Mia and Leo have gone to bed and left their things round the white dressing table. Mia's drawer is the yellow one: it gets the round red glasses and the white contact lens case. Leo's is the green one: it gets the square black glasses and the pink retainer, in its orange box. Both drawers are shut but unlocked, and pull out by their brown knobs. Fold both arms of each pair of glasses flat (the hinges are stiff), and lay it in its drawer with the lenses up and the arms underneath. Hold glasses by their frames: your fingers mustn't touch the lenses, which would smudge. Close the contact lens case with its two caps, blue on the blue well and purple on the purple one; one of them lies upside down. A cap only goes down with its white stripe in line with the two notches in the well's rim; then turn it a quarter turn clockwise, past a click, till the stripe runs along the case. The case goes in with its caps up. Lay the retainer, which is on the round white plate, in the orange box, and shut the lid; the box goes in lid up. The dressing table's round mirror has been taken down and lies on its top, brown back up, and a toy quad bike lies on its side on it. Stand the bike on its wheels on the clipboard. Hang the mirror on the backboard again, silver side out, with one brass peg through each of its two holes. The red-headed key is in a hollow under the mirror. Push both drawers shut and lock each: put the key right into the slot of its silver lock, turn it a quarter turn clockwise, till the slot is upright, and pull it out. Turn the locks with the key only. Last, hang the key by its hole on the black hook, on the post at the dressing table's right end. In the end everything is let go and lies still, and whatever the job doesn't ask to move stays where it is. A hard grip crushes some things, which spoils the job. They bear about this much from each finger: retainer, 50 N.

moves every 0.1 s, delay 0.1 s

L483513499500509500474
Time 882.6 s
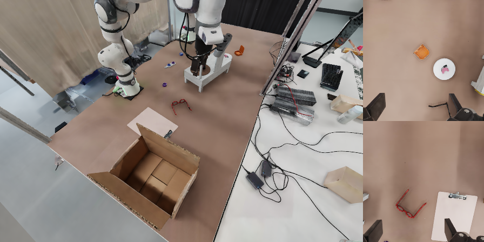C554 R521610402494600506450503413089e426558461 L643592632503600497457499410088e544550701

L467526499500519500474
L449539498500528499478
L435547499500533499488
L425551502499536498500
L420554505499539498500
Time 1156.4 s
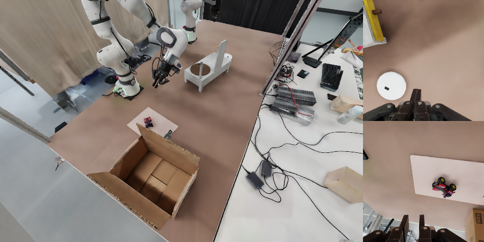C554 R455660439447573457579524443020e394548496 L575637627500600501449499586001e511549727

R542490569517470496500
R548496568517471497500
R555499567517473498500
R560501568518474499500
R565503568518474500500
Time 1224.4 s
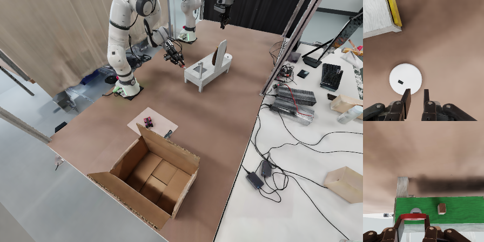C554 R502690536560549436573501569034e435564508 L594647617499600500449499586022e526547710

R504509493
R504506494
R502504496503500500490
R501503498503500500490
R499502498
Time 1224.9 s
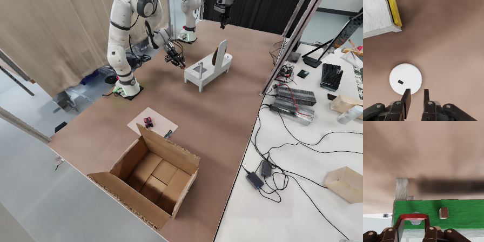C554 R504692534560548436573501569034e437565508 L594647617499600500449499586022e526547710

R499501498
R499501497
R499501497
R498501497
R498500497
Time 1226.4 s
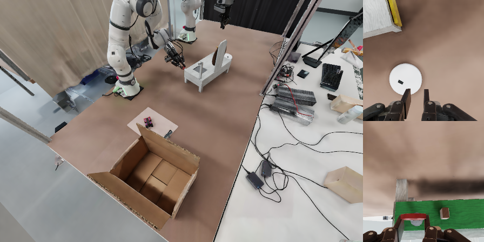C554 R503692533560550437573499569034e436564507 L594647617499600500449499586022e526547710

hold
R500501500
R501501499
R502501498
R503501497
R503501497
R504501497
R504501497
R505501497
R505501497
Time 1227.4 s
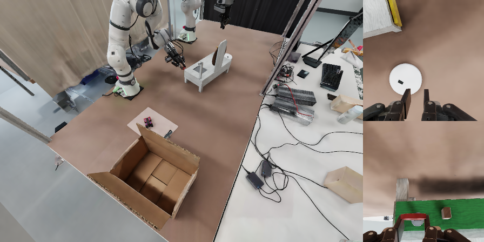C554 R504693532559550437573499568034e437564506 L594647617499600500449499586022e526547710

R505501497
R505501497
R505500496
R505500496
R504500497
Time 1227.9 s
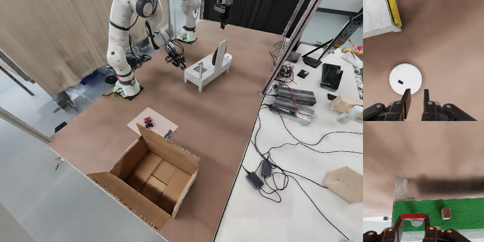C554 R505693532560550437573499568033e437564506 L594647617499600500449499586022e526547710

R503500498
R502500498
R502500499
R502500499
hold
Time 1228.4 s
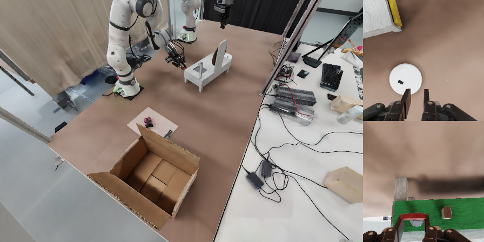C554 R506693531560550437573499568033e437564506 L594647617499600500449499586022e526547710

hold
hold
hold
hold
R502500499
R504500497
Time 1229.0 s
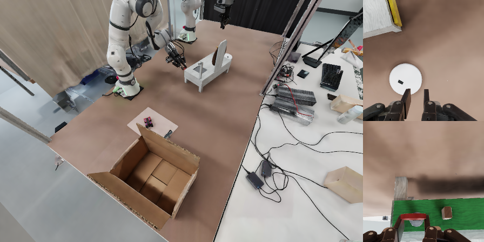C554 R506693531560550437573500569033e437564506 L594647617499600500449499586022e526547710

R506500494
R508500492
R506500494
R504500496
R503500497
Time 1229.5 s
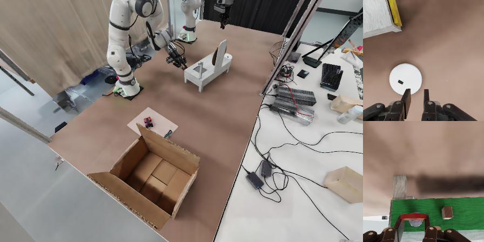C554 R507693529560550437573500569033e436564505 L594647617499600500449499586022e526547710

R503500497
R503500496508501491490
R502501496517501483490
R502501496524501476490
R502501496527501473490
R502501496529501472490
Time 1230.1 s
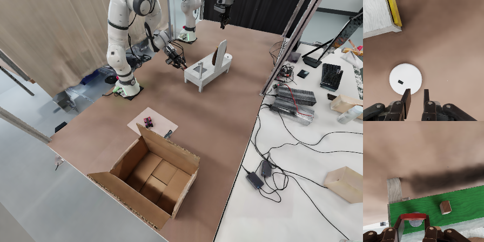C554 R507693529568548444571478567033e434562504 L594647617499600500449499586022e526547710

R502501496530501471490
R502502496531501471490
R502502496531502471490
R502502496530502471490
R502503496530503470490
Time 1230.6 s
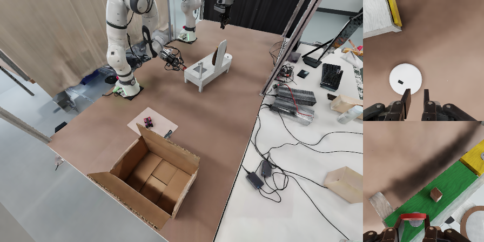C554 R507693529584538461554433552033e432561504 L594647617499600500449499586022e526547710

R502503497530503469490
R502504497530503469490
R503504497530503468490
R503504497530503468490
R503505497530503468490
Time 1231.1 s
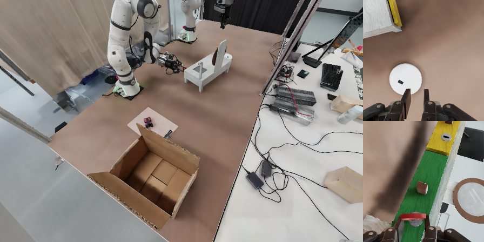C554 R507693529594518472524405521033e439568509 L594647617499600500449499586022e526547710

R503505498530503468490
R504505498521504477490
R504504498512504485490
R504504498506503492490
R503503498504503495490
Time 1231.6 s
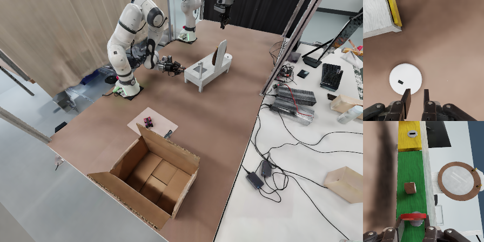C554 R506694529596499473497400495033e449580516 L594647617499600500449499586022e526547710

R503502498503503496490
R503503498503503496490
R503502498499503500490
R503502497494503504490
R503502497494502505490
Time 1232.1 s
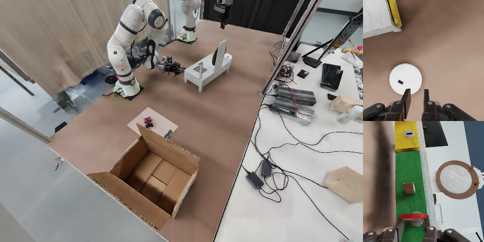C554 R507694529596497473495400493033e450582516 L594647617499600500449499586022e526547710

R503502497495502505490
R499502501497502504490
R495502505498502504490
R491502509499502504490
R487501513499502504490
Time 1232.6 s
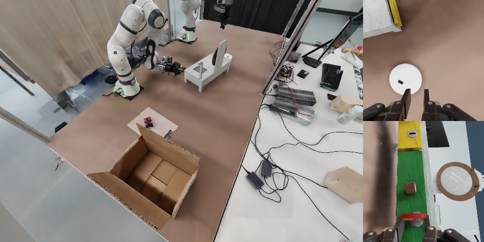C554 R507694529596497473496400497033e450582516 L594647617499600500449499586022e526547710

R483502517499502503490
R480502520498501503490
R479502521498501503490
R478502521498500503490
R479502517
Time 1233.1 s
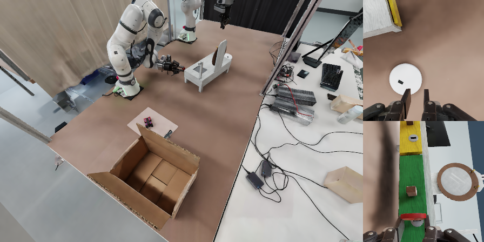C554 R503694533596499471497400496033e448581518 L594647617499600500449499586022e526547710

R480501513
R480500505
R478500500
R474499494
R469498489
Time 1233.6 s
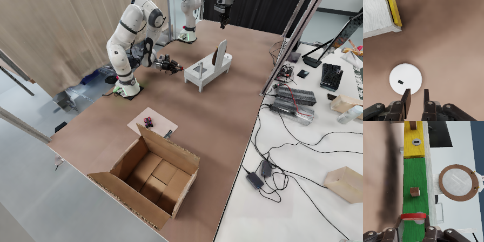C554 R499695534596500471499400496033e447582520 L594647617499600500449499586022e526547710

R472497491
R478496496
R484496500
R488495502
R489495503
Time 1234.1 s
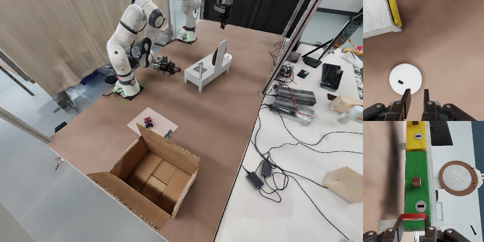C554 R494695531596500471500400498033e447582521 L594647617499600500449499586022e526547710

R490496503
R493498502
R497499501
hold
hold
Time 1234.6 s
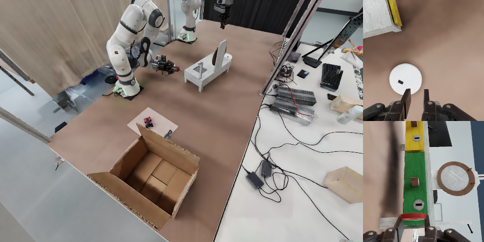C554 R491694532596500471500400498033e447582522 L594647617499600500449499586022e526547710

hold
R499492495493508503490 L495496489500493500522
R497484490485516507490 L490493478500485500522
R497473486477526513490 L482488462500474500518
R500464484473533518490 L476485449501466500509
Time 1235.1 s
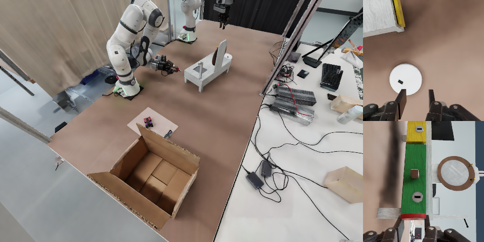C554 R489693529593500462503400506034e446581521 L592646614500600500442500581040e526547709

R503459479475539525490 L470488441501462501500
R505458473477543530490 L467493439502459503500
R507460468485545535490 L464501440502458504500
R508463466492545538490 L462507441503457504500
R509467464502543539490 L459516442503457503500
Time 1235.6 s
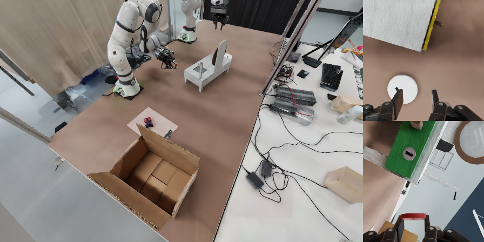C554 R486679520565504424536411526034e443573515 L581642597502600498413503549044e527547704

R511470464510541538490 L457522443503457503500
R513471463520537535490 L454532445503458502500
R514471463527533532490 L452539445502458502500
R517471463534528527490 L450548447501458501500
R519470463539524522490 L449553449501458501500
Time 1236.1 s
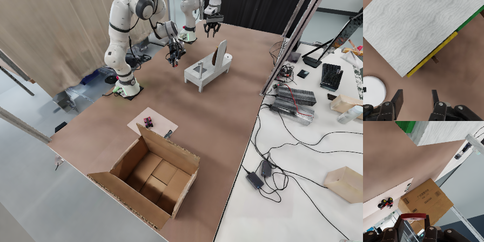C554 R487667503502534406579442481034e437562498 L560651577501600500400501491044e533550691

R522470462543518515490 L449557453501460501500
R524469461545514509490 L450558456500462501500
R528469460546509500490 L457553463500468501500
R531469459546506493490 L464547468500472501500
R534472457544502484490 L473537474500478501500
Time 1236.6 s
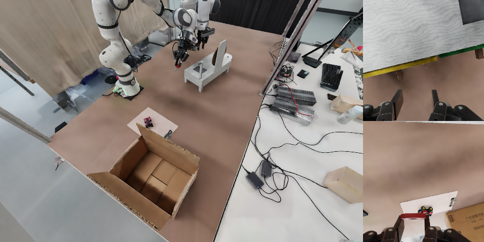C554 R493659490469576444575483436034e417551488 L540670565500600500416500446044e537556676

R535474455542500478490 L480530478500482500500
R540477458538498471490 L491537482500488500500
R543480461534498466490 L499547485501493500500
R546485471528498462490 L504551487501496500500
R546489478522499461490 L506552488
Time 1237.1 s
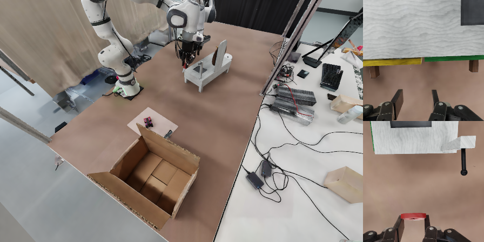C554 R507652477493600497570503428034e399547491 L533683560499600500426499433044e538561668

R541494489514499465490 L506541488
R536496496509499469490 L506530487
R528497500503499479490 L508518484
R522496500500499487490 L510511482
R516493497498499492490 L512507481
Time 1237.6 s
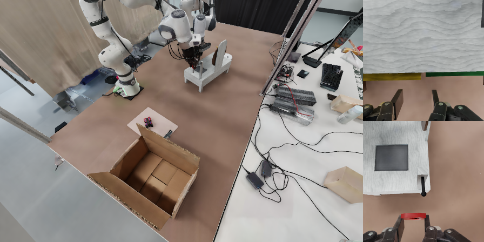C554 R521653476528595517568493427034e394547490 L534694558498600500427499432044e541566661

R513492494498498494490 L513507482
R511493491498499495490 L510508486
R510494490498499495490 L506508491
R509494490498499496490 L504508494
R509494490498499496490 L503508496
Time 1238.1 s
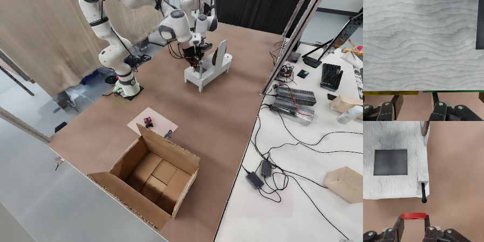C554 R522653478530594516567491427034e394547491 L537694554498600498428498431044e542568660

R507495492498498497490 L499506501
R505497494499498498490 L494504506
R504498497 L490502510
R503499499 L488500514
R502499501 L492500514
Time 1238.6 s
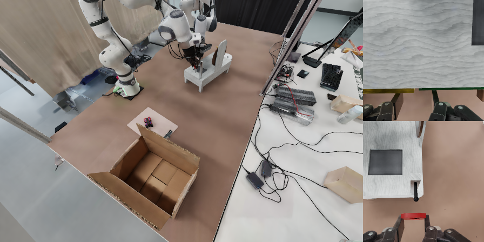C554 R524652475533593515568487428034e394547490 L535695554498600499427498432044e541568659

R502499501 L496499513
R502499500 L499498511
L501497510
L501498508
L501498505
